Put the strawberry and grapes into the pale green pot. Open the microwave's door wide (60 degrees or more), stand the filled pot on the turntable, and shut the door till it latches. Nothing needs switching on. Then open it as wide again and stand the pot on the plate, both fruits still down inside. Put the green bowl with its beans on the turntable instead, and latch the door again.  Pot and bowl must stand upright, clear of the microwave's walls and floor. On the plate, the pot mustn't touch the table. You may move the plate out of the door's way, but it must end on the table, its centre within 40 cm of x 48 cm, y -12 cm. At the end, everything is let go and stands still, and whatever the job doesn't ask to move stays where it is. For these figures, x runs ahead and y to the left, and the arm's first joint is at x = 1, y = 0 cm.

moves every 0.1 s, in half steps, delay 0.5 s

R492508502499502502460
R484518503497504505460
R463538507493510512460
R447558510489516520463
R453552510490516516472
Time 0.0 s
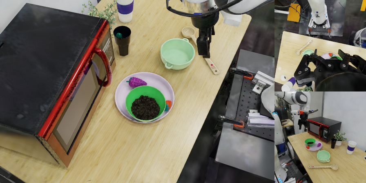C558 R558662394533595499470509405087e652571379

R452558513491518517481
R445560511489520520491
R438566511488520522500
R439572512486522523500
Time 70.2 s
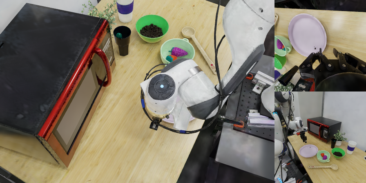C558 R518723368505597524464524410060e600582378

R432392571483494507500
R430394572483494507500
R434414564485494505500
R437432555486494502500
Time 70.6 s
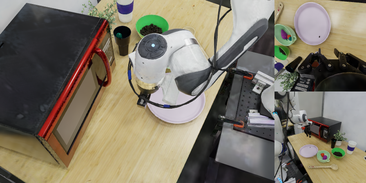C558 R505705379498599517464515408060e607578383

R446454542489494499500
R443480532491496499500
R443498524493496496500
R448508520493498496500
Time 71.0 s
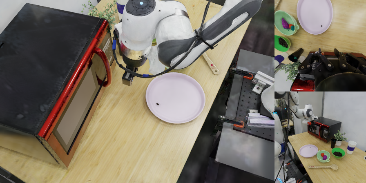C558 R492690391491599509465506406060e607577386

R459510515494498494500
R466510512494498494500
R474506510494498495500
R478504509494498495500
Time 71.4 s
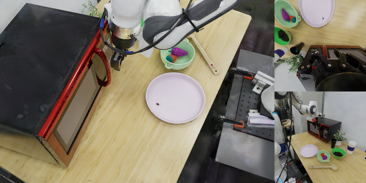C558 R483683397488599506466502406060e604579388

R483502507494498495500
R487502506496498495500
R491502505496498495500
R492502507496498495500
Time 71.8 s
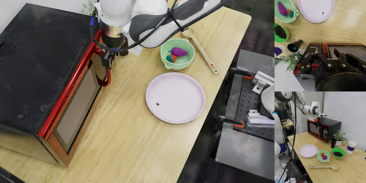C558 R477686399488599505466501406060e598583389

R492502507496498495500
R494500506496496495500
R499498504496496495500
R504496505496498495500
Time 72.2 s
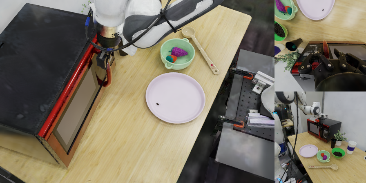C558 R473687400488599505466501406060e595585390

R507494504494498495500
R509494503494498495500
R509494503494498495500
R507494502
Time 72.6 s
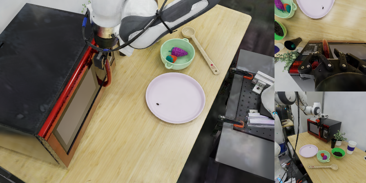C558 R471688401488599505467501406060e593586390

R506496498
R503498495
R503498495
R501500496
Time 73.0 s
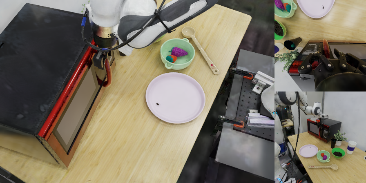C558 R471688401489599504467501406060e593586390

hold
hold
hold
hold
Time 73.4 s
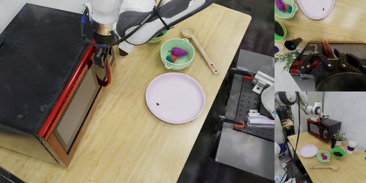C558 R472687402490599503467500405060e593586390

R502500499502500499460
R502500499502500499460
R502500499502500499460
R501498502502500499460
R501498502502500499462
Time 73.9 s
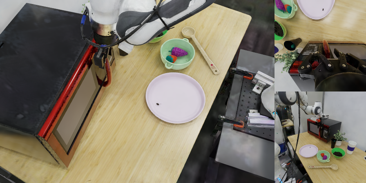C558 R472687401490599503467500405060e593586390

R501498502502500499471
R499498498500500500476
R499498498500500500476
R499500498500500500476
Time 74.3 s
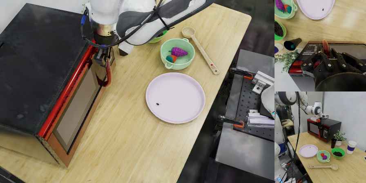C558 R472687401490599503468500405029e593586390

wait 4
R505498494500502500490
R512498492500506500490
R535498477500514500490
R556496464500522500490
R580496446500532500490
R602494431500536500490
R612494422498536501490
R611494413499536502490
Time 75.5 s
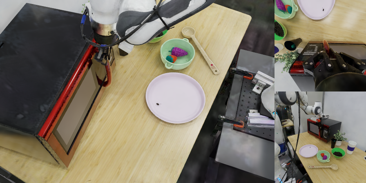C558 R472687401491600503467500406024e594586390

R601494413499534504490
R593496413500532506490
R567496431500524506490
R562496429499522509490
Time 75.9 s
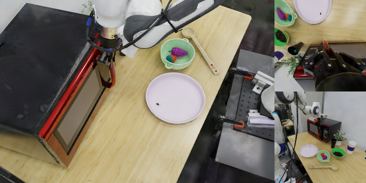C558 R480687397493600505453501412024e599582389

R559496425499524509490
R563496418499528509490
R548498433499520509490
R547498427499522509490
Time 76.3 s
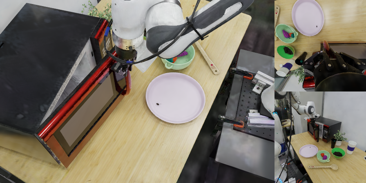C558 R493686386496600507438503422024e608577386

R545498421499524509490
R550496411500528508490
R538498428500522506490
R535498422498522507490
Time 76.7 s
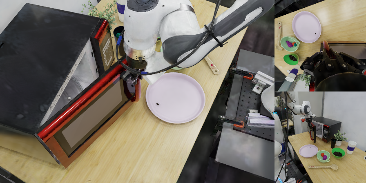C558 R502686377496600508428503431024e614575384

R532498419498524507490
R535498410498528507490
R525498425498522507490
R522498422500522506490
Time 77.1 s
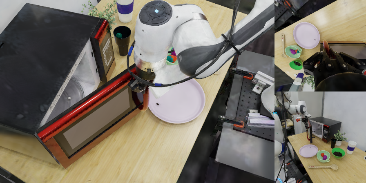C558 R508685367497600509419503441024e618573383

R519498419500524506490
R520498410500528506490
R514498429499522504490
R509500428499524504490
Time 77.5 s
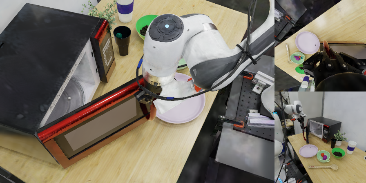C558 R513685358498600510413503451024e621573381

R506500425501526502490
R506500412501532502490
R504500430501526502490
R499500427500526500490
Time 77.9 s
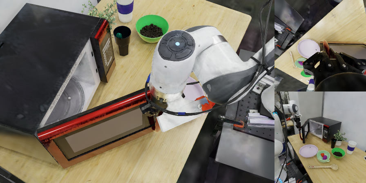C558 R517685344497599510407501464024e621573379

R497500423500528500490
R494500414502532499490
R495500428502526499490
R491500436502524499490
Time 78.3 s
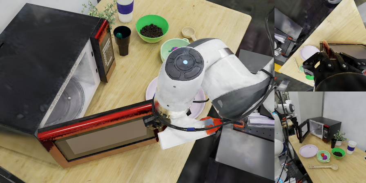C558 R519685333498600510403500476024e620573377

R491500444500522500490
R490500449500520500490
R490500453500518500490
R490500459500516500490
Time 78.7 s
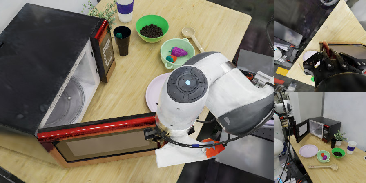C558 R520684322499600510401500488024e616575374

R491500465502514499490
R491502471502512499490
R492502475500512500490
R493502477500510500490
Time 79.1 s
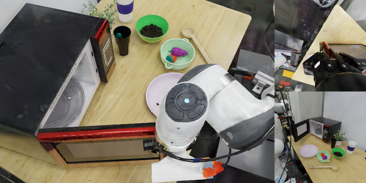C558 R519684314500600510400500497024e612577372

R493502477500510500490
R494502479500510500490
R493502485502508499490
R495502489502506499490
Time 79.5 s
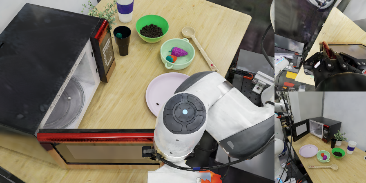C558 R518684310500599510400500502024e610578370

R496502493
R497502497
hold
hold
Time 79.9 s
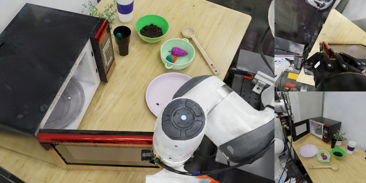C558 R518684308501600510400500505024e608579369

hold
hold
R497502503
R497502503
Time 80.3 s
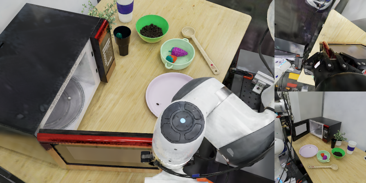C558 R518684307501599510400500506024e608579369

R497502503
R497502503
R499502502
R499502502
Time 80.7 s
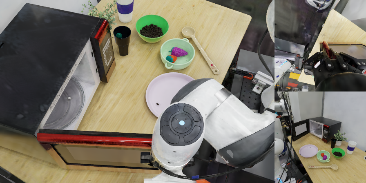C558 R518684306501599511400501507024e607580368

R499502502
R499502502
R499502502
R499502502
R499502502
R499502502
R499502502
R499502502
hold
R499500502500500500526
R499500502500500500527
R499498502500500500526
R501496498498498501518
R504482493498498501509
R505468490
R507432489
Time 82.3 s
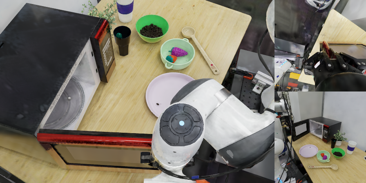C558 R517684307501599511400500507028e607580368

R510400491
R508378506498494501500
R510368520500492500500
R507396544499486498500
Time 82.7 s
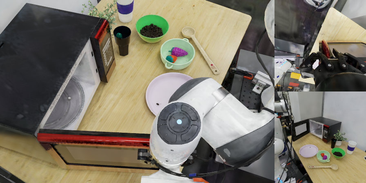C558 R516684308501599511400500509050e607580369

R504428566501484498500
R500456573501484498500
R497476580504482499500
R501488584506480498500
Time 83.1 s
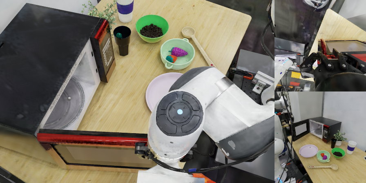C558 R515671309499599513401498510050e609578370

R504492589506480500500
R512492567504482499500
R517496570504486501488
R523500575506488500488
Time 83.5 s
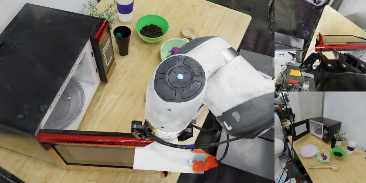C558 R511662320498599515400497507050e613576373

R525504582509488501491
R535514586509492501500
R544520583509496501500
R554526580509500501500
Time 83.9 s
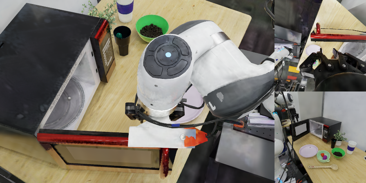C558 R509662333499598519400498503047e615575375

R546518555505498503500
R550520554507500502500
R553524557507504502500
R557530564509508501500
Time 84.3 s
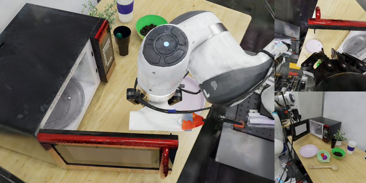C558 R510664346500596526400498505037e618574377

R549524552507506502500
R550526554507506504500
R553528557507506504500
R557534564509508503500
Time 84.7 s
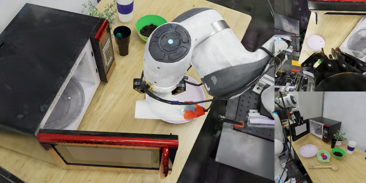C558 R516668357502595532400499508037e621573379

R549528552505506503500
R550530554507506502500
R551530556507506502500
R553536563509508503500
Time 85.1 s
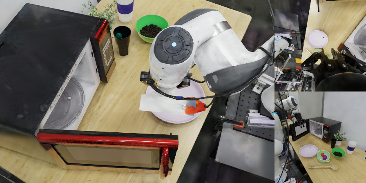C558 R521673367505592538401499515038e624572380

R546530549505506503500
R547532550505506503500
R548532554507506502500
R553536563509508503500
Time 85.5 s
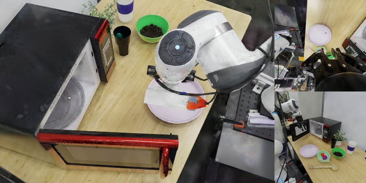C558 R527678376508590544402499522038e627571381

R544530549507506502500
R547532550505506503500
R548534554507508502500
R550538562509508501500
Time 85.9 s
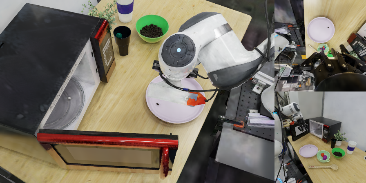C558 R531682385512587548404498527038e627571382

R544532547505506503500
R544536547505506503500
R543538552507508502500
R547544559509510501500
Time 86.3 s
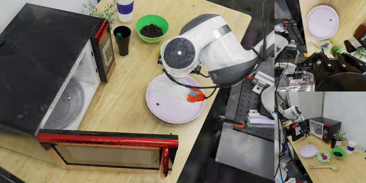C558 R538688396516583553406496534038e628571383

R539540546504506501500
R539546546504506499500
R541550550506508498500
R543556558508510500500
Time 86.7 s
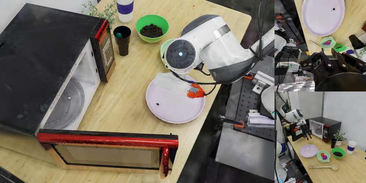C558 R543693405519579558409493540038e627571384

R534548544504508499500
R536552543504508499500
R535554546504508499500
R539560551506508500500
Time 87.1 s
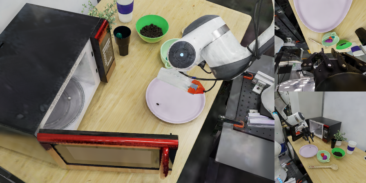C558 R548697414523576561411491545038e626571385

R533552540502506499500
R528554531499504498500
R522550523498502499500
R519548519498502501500
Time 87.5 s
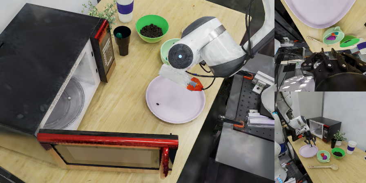C558 R554704424528571564415488551038e621573386

R517544516
R516540510
R514534504496498499500
R513530500
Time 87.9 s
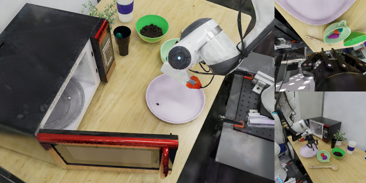C558 R558710432531569566417486554038e616574388

R510528497494498500500
R508528498494498500500
R508528498494498500500
R506526498494496500500
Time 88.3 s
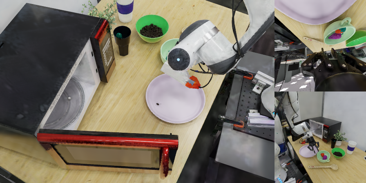C558 R560715436532567566418484556038e612576389

R505520494494496500500
R504516493493496498500
R503512491491496499500
R501510491492496500500
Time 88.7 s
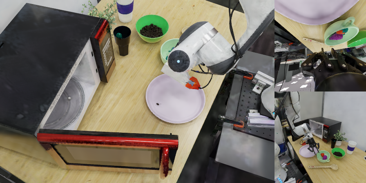C558 R561718437533567567419484556038e609577390

R501508491492496500500
R501508491492496500500
R504506493493496498500
R506504494495498497500
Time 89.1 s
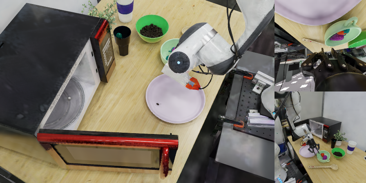C558 R561719438533567567419484556038e608577391

R506502494
R505500494
R503498495
R501496496
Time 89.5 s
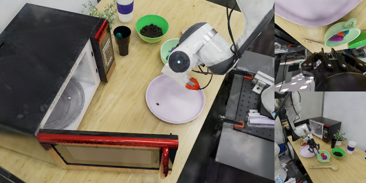C558 R561720437532568566418484556038e608577391

R501496496
R501496498
R501496498
R501496498
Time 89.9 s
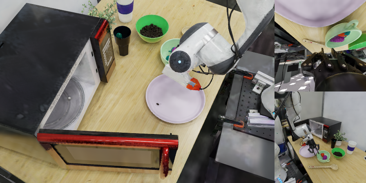C558 R561721437532569565418486555038e608577391

R499496498
hold
hold
hold
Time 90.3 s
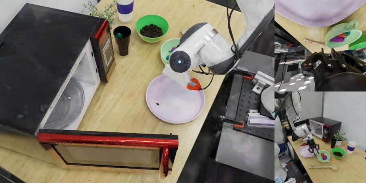C558 R561721437532569565418486555038e608577391

hold
hold
R503506503
R504512507
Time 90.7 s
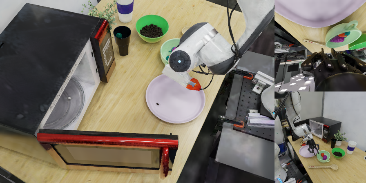C558 R561720436532569565418486555038e608577391

R505528515
R505544522
R502564529
R502576535
R500572534504496501500
R497564530506494500500
R492546523508496500500
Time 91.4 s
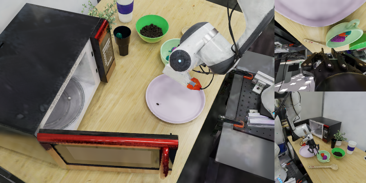C558 R562721437533569564418487556038e607578390

R492534521508498500500
R487520519509498501500
R484514515507500504500e471520473
R481510514507500504500
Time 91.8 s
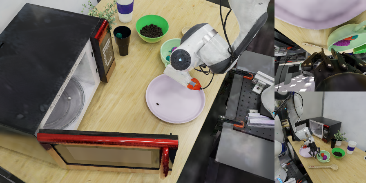C558 R564730441533571562418488557038e601581388

R483508512507500504500
R485508511507500502462
R485508511507500502462
R486508510507500502466
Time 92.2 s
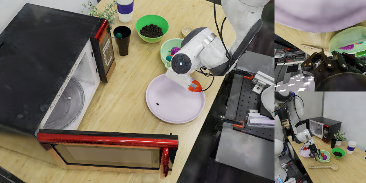C558 R565734442533570563418489555038e597583385

R490506507505500503475
R495504504502500501484
R501502502500500500492
R500502500500500500492
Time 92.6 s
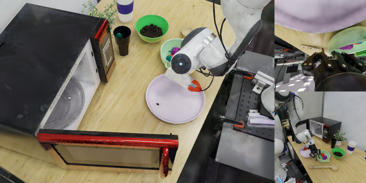C558 R564734442532570564418488555025e596584384

R500502500500500500492
hold
hold
hold
